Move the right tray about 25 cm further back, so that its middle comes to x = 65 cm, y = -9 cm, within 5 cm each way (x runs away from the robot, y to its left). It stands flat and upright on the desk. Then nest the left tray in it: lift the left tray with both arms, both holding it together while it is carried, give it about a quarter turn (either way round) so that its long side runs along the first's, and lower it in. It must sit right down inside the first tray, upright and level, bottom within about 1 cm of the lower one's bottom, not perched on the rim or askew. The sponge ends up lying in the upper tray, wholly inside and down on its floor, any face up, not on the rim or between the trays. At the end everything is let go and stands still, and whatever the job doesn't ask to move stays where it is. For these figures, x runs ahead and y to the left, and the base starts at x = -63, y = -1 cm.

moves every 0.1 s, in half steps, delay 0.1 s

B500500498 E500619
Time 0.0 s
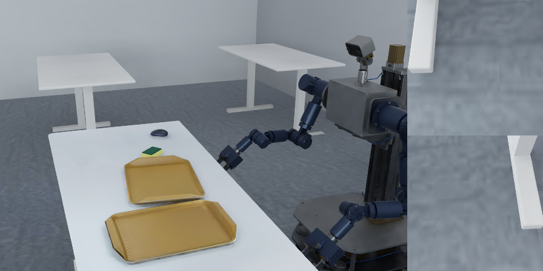C520 R515763812428565478470499595092e635724858 L599780617431568474468504595092e720728654 E500531

R504504501 E500619
R504504501 E500573
E500519
R502504501
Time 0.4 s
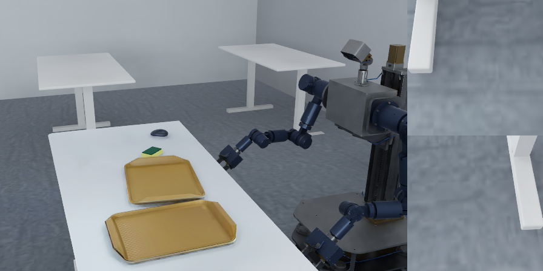C520 R515762813427565478470499595092e635724858 L599780618431568474468503595092e720728654 E500552

R502504501
R509498503 L505490504
R517494506 L511480506
R519492506e502496539 L513478506
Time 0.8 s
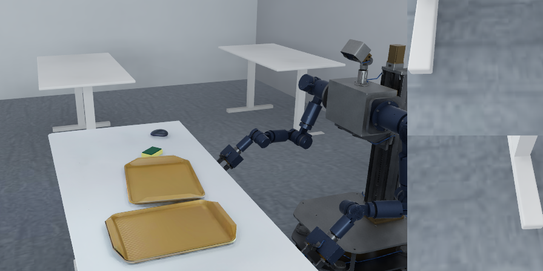C520 R517762813428565478470500595092e635724859 L599778618431568474468503595092e721728655 E500552

R519492506e497492547 L515478507
R512496508 L509484503
R513496506 L509486505503500499500
R517492506499502497500e499494529 L510480509505498497500
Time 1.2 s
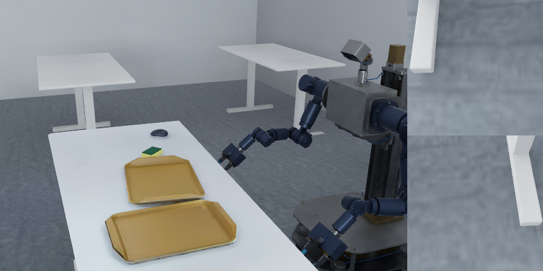C520 R520760814427565478470499595092e636724865 L602773619431568475468503595092e723728655 E500552

R518492508e498492533 L509478511505498497500
R518490510500502500500 L509478511505500497500
R518492508 L511478510505500497500
R519492506501502498500 L511476510505498497500
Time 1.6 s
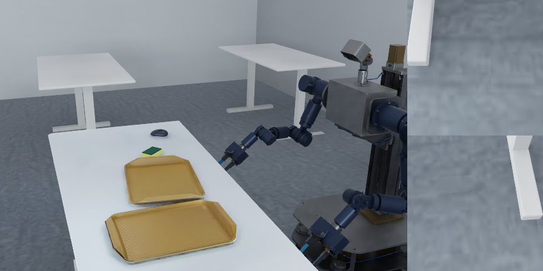C520 R524758815428566478472501596092e637723869 L604769621433570477467500594092e723728655 E500552

R519492506e503496518 L510478509
R517490506499502497500e502494520 L507478511507498498500
R516490509499504497500 L506478515509498497500
R516490508497504497500 L504476514509498497500
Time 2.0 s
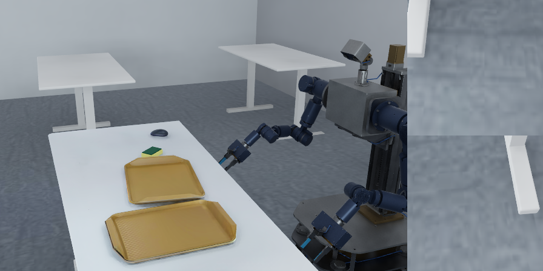C520 R528756817428567480474501596092e638723872 L606764624434573479466496594092e722728655 E500552

R516490508497504497500 L506478515510496495500
R516488508499504497500 L506478515508496496500
R516488508499504497500 L504476514508498496500
R515490507 L504478512509498497500
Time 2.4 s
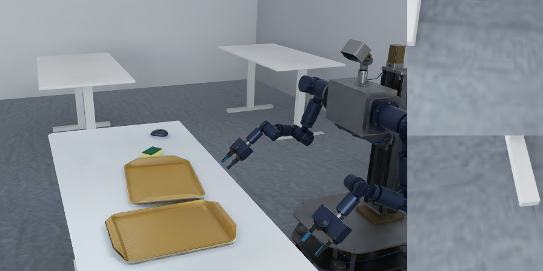C520 R531753818429568480476503597092e640723872 L607759627437576483464491593092e717728655 E500552

R527474513497508495460 L505458531518494491460
R541456522496514492460 L506436552528490486460
R540446526494514492474 L501426559530490487473
R534442526494512492491 L499426561528490486491
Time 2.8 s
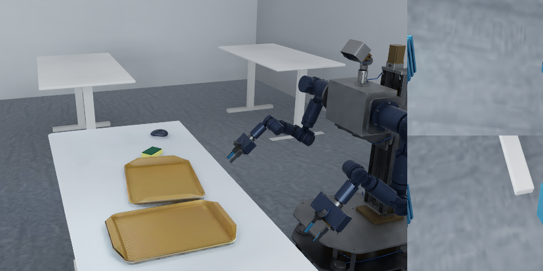C520 R538746823431570484484506598054e641723872 L609749635444583492457479588053e704727657 E500552

R525440525494512492500 L496428562528488486500
R522436524496514492500 L498428563528488484500
R516434522496514494500 L499428561527488483500
R511434523494514494500 L499428561525488483500
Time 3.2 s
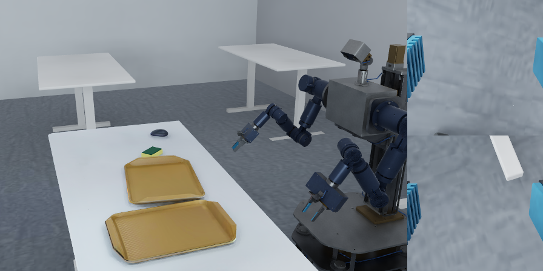C520 R544733829433574489495510599049e635722868 L609733649455589506446467577048e682719661 E500552

R511434523496514494500 L499428561525488483500
R511432525496514494500 L498426563527490482500
R511432523496514494500 L498428563525490481500
R512432523496514494500 L509428564525492476500
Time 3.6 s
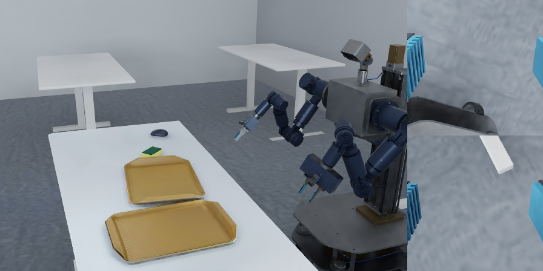C520 R547718834436577493506514599049e622718862 L608718663465591521434460563048e665707659 E500552

R512432523496514494500 L507426557522490478500
R512432523496514494500 L502430558521492482500
R510440520497510497500 L500438552515494486500
R507446517499508497500 L499444548509496490500e467450491
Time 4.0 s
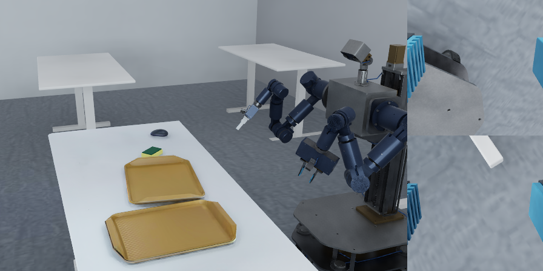C520 R549704838439579496518518597049e606708858 L609703675478591534423462551048e655695646 E500552

R507456523e452418602 L501452540506498494500e476458490
R506462521 L501460530
R503480509 L501480517
R499496502 L501496504e498496493
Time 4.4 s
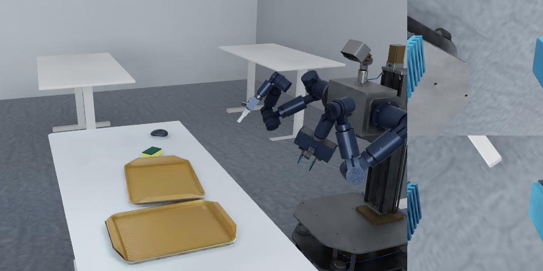C520 R551695841440580498520518596049e596693875 L609694683481591538420463548048e650687645 E500552

Re501496511 Le502498488
Re501496509
hold
hold
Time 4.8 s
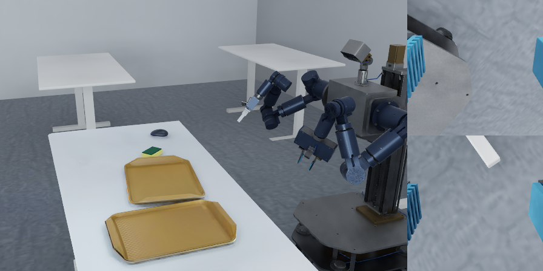C520 R551695842440580498520517596049e595692877 L610694683482591538420464548048e650686645 E500552

hold
Re501484528
Re501468553
Re504460558
Re505456561
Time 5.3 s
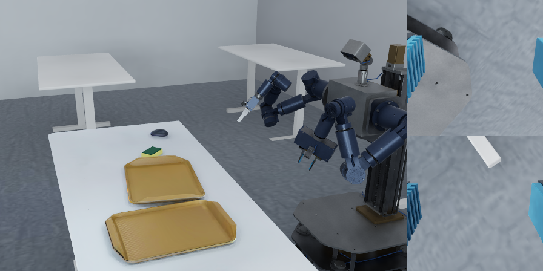C520 R551695841440580498520518596049e596688883 L610694683482591538420464548048e650686645 E500552

Re507448563
R504506501e509440568
R505506504e513434570
R505506504e515430568
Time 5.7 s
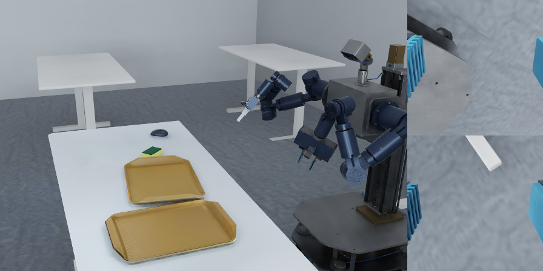C520 R550694841439579498519517597049e596680892 L610694683482591538420464548048e650686645 E500552

R506508506e519426565
R506508506e520422561
R506510506e522426556
R504508506e526428549
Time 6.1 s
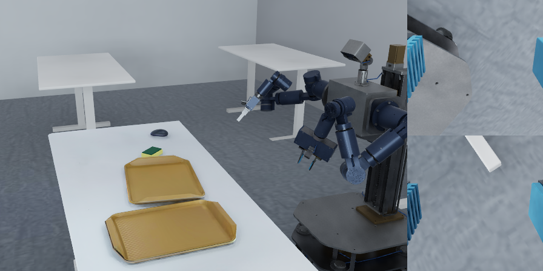C520 R550694841439579498518517597049e598669900 L610694683482591538420464548048e650686644 E500552

R504510506e531424546
R507506504e531418542
R505508504e528420537
R503512503e525426532 L500506500
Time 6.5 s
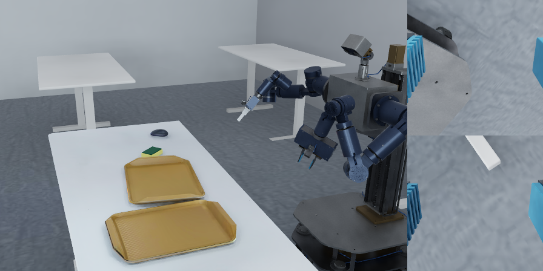C520 R551693841439580498519517597049e601657906 L610693683482591538420464548048e653683644 E500552

R506518502e525434527 L500510500
R506520502e522438524 L500514500
R506520502e519438519 L502516501
R506520502e518442516 L502518501
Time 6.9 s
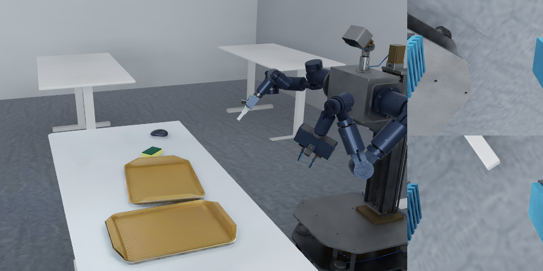C520 R551693841440580498520517597049e604644910 L609691683482591538420464548048e658679643 E500552

R504522499e515444513 L500520500
R504522499e510446509 L502520501
R506522502e508448509 L502520501
R506522500e504450506 L500520500
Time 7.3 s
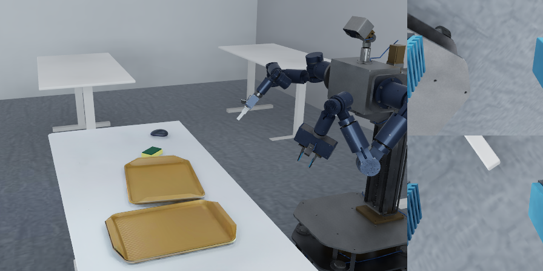C520 R550692842440580498520517596049e606633911 L609691684482591538420464548048e663676642 E500552

R504522499e501452503 L503520499
R504522499e500452500 L503520499
R506522500e499454497 L500520500
R506522502e497462497 L502520501
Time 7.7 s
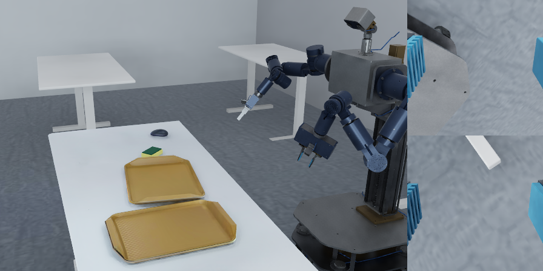C520 R551692841440580498520517596049e606624911 L609691684482591538420464548048e669671641 E500552

R504522501 L503520499
R504524499 L501522498
R504524499 L500522500
R502518501 L500518500
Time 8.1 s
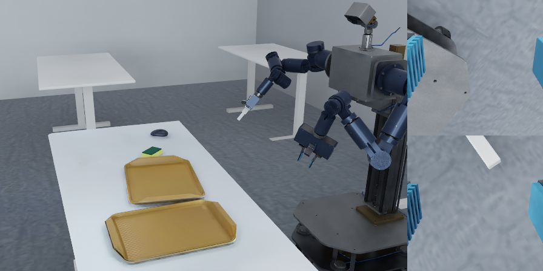C520 R551693841440580498520517597049e605620911 L609692683482591538420464548048e672669641 E500552

R502512501 L500512500
R500508500 L500506500
R500504500
hold
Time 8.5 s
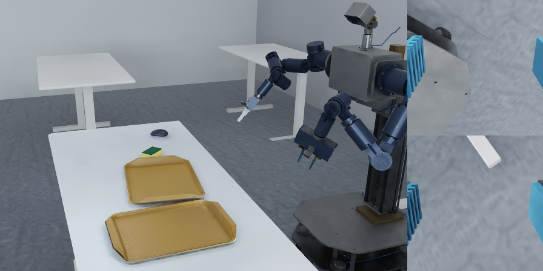C520 R551695841440580498520517597049e605620911 L609693683482591538420464548048e673670641 E500552

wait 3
B505499504
B510498507
B515497510
B518496510
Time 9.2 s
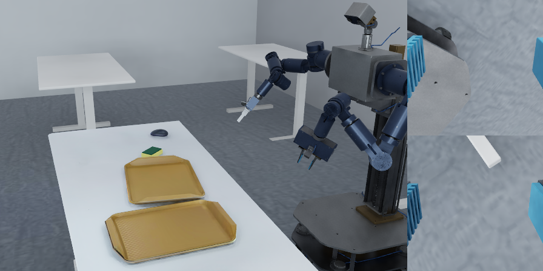C520 R550695841440580498519517597049e604620910 L609694683481591538420464548048e672670640 E500552

B520495512
B520495512
B520495512
B520495512
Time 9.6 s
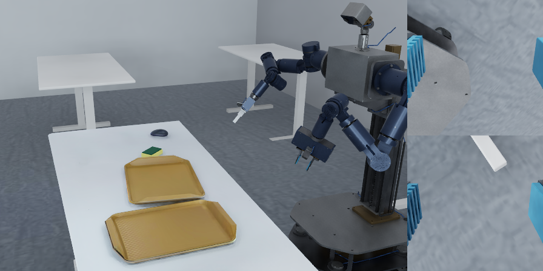C520 R544695837440580496517517597049e596620907 L606694680481591538419464546048e670670639 E500552

B520495512
B520495513
B520495513
B520495513
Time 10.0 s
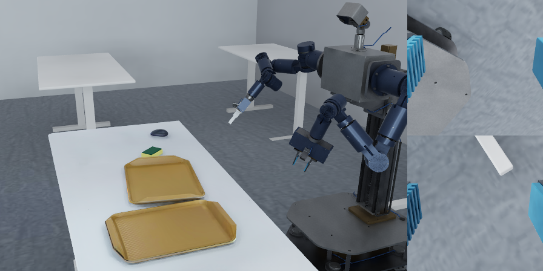C520 R537695833440580495515517597049e588620904 L603694677480591537418464545048e668670637 E500552

B520495512
B520495512
B520495512
B520495512
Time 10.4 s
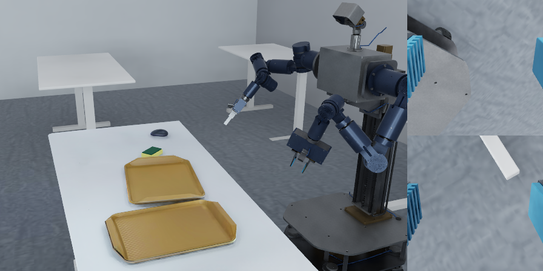C520 R531695828440580494513517598049e580620901 L600694674479591537417464543048e666670636 E500552

B520495513
B520495513
B520495513
B520495512
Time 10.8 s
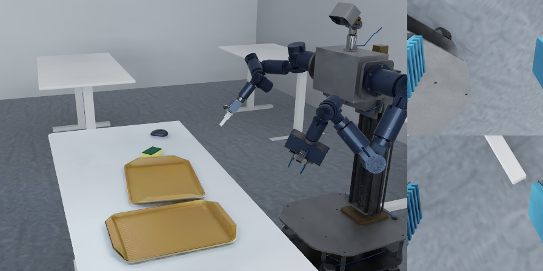C520 R524695823441580492511517598049e572620897 L597694671478591536416464541048e664670634 E500552

B520495512
B520495512
B520495512
B520495513
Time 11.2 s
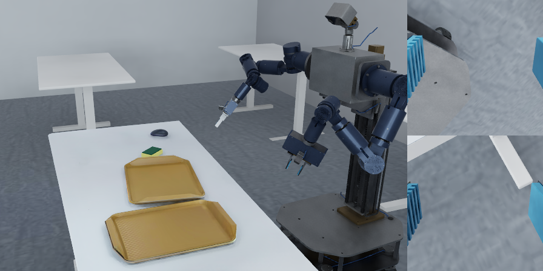C520 R518695819441580491509517598049e564620893 L594694668477591536415464539048e662670633 E500552

B520495513
B520494513
B520494512
B520494512
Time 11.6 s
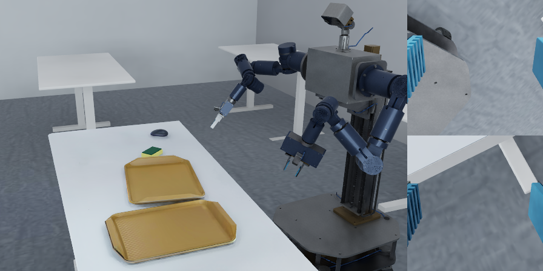C520 R512695813441580490506517598049e556620890 L591694665477591535415464537048e660670631 E500552

B520495512
B520495512
B520495513
B519495513
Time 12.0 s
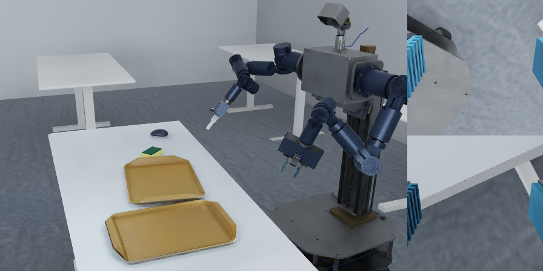C520 R506695809441580488504517598049e548620886 L588694662476591535414464535048e658670630 E500552

B519495513
B519495512
B520495512
B520495512
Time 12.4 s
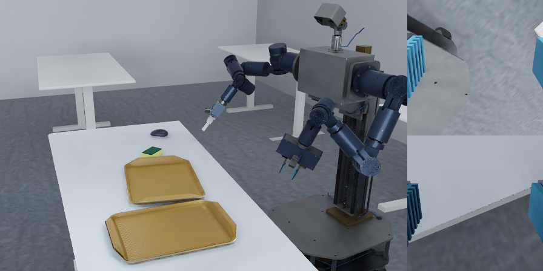C520 R500695803441580487502517598049e540620881 L586694659475591534413464533048e656670628 E500552

B520495512
B520495512
B520495513
B520495513
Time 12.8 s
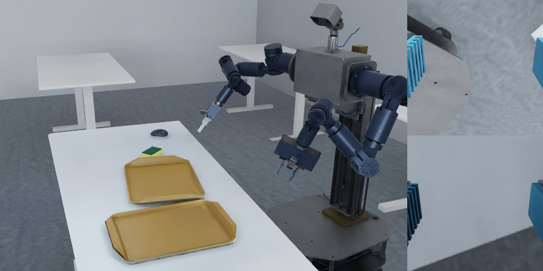C520 R494695798442580486500517598049e533620877 L583694655474591533412464531048e654670626 E500552

B520495513
B520495512
B520495512
B520495512
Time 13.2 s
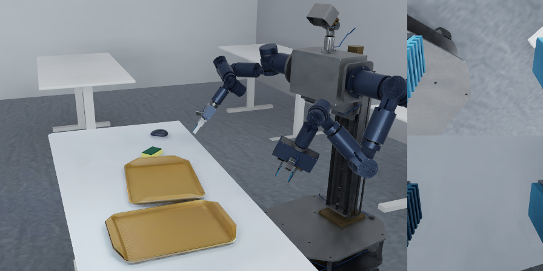C520 R488695793442580484497517598049e525620872 L580694652473591533412464529048e652670624 E500552

B520495513
B520495513
B520495513
B520496513
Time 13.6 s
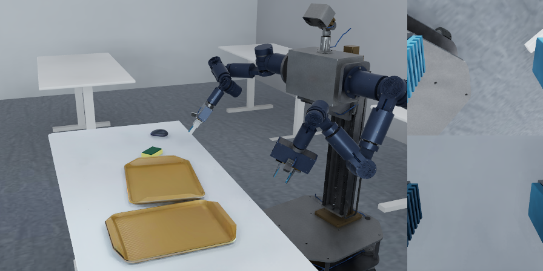C520 R482695787443580483495517598049e518620868 L578694649473591532411464527048e650670623 E500552

B520496512
B520496512
B520496512
B520497512
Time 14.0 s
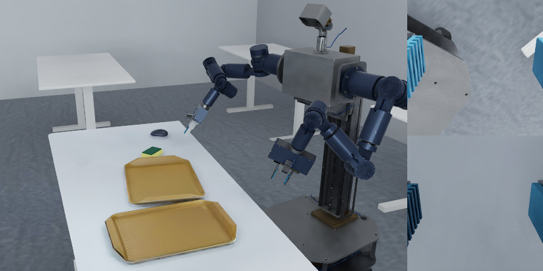C520 R477695782443580482493517598049e510620863 L575694645472591532410464525048e648670621 E500552

B520497512
B520497512
B520497513
B520497513
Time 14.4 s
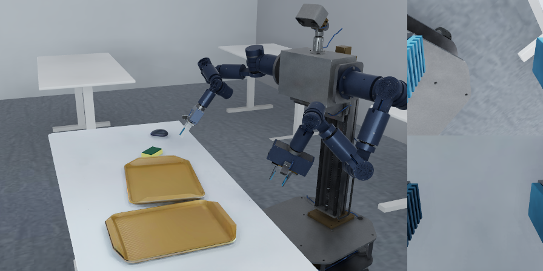C520 R471695776443580481491517598049e503620858 L573694642471591531410464523048e646670619 E500552

B520497513
B521497512
B521497512
B521497513
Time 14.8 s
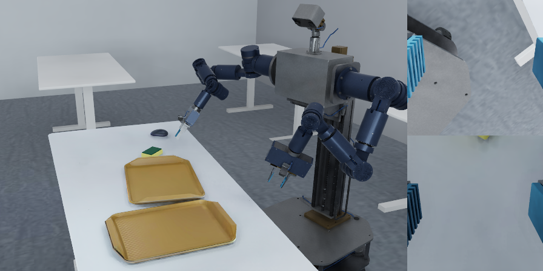C520 R466695770444580479489517598049e496620853 L571694638471591530409464521048e644670617 E500552

B521497513
B520497513
B520498512
B520498512
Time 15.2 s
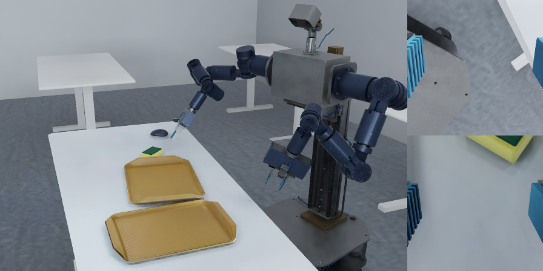C520 R461695764444580478486517598049e489620847 L569694635470591530409464519048e643670615 E500552

B520498512
B521497512
B521497512
B521497513
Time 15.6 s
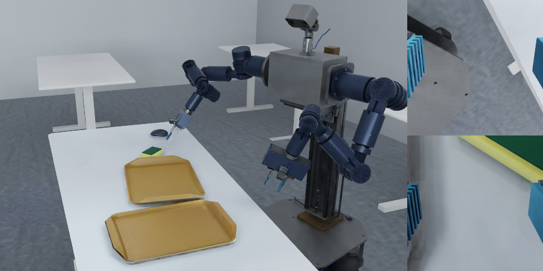C520 R456695758445580477484517597049e482620842 L567694631469591529408464517048e641670613 E500552

B521497513
B520497513
B520497512
B520497512
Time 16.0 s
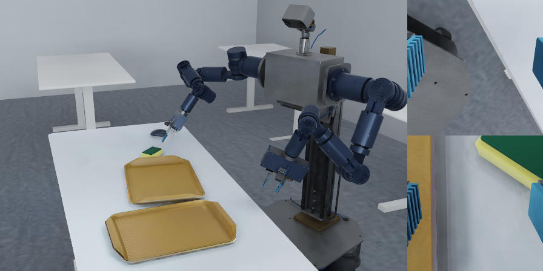C520 R451695751445580475482517597049e475620836 L565694627469591528408464515048e640670611 E500552

B520497512
B521497512
B521497513
B521497513
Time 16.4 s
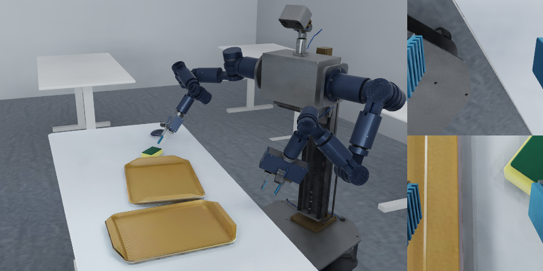C520 R447695745446580474480517596049e469620830 L563694623468591528408464513048e638670609 E500552

B521497513
B520497512
B515498509
B510499506
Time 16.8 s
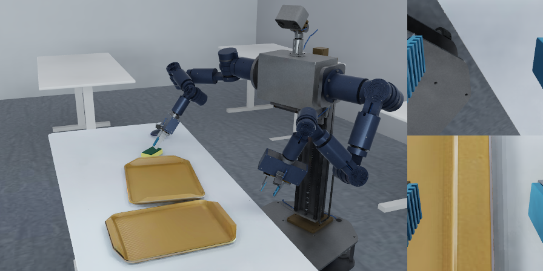C520 R442695739446580473478517596049e463620825 L561694619467591527407464511048e637670607 E500552

B506499503
hold
hold
hold
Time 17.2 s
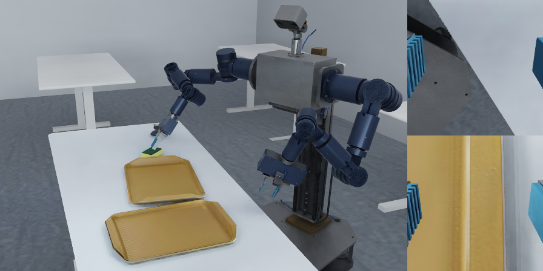C520 R441695737447580473477517596049e461620823 L560694618467591527407464510048e636670606 E500552

hold
R501512501
R502524504
R502520504
R501520501e510528507
R503524500e512534508
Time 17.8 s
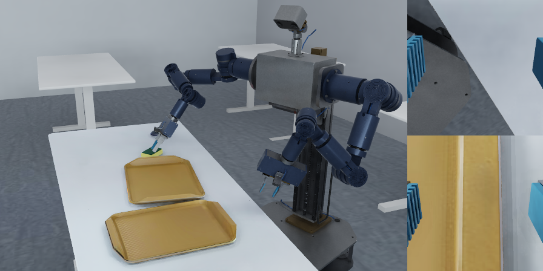C520 R440699737446580473477517596049e461622823 L560694618467591527407464510048e636670606 E500552

R506528503
R501516501
R500512500
R501516499e511526505
